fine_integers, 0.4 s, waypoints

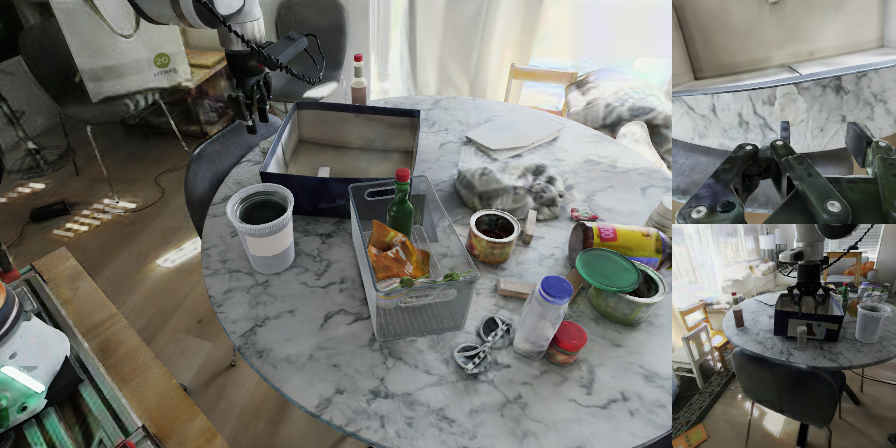R 575 111 146, -2 0 -100, -92 -39 2, 53. Camera 133 -579 569, 51 53 -68, 69 -73 -6
57536,11066,14590,26037,-17317,-295,5276

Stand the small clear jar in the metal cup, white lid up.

59045,11491,14169,26158,-17380,-91,5200
